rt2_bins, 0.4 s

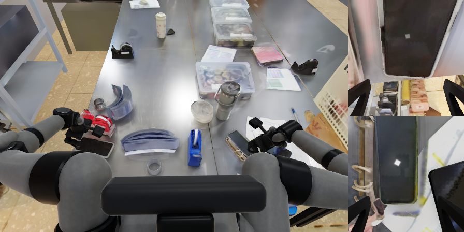R 416 -377 62, 30 15 -94, 51 -86 3, 82. L 459 427 56, 3 17 -98, -99 15 0, 89. Camera -82 19 851, 65 -2 -76, -1 -100 2

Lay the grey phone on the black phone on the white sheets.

0 128 129 127 130 127 127 25 128 128 128 128 128 128 1
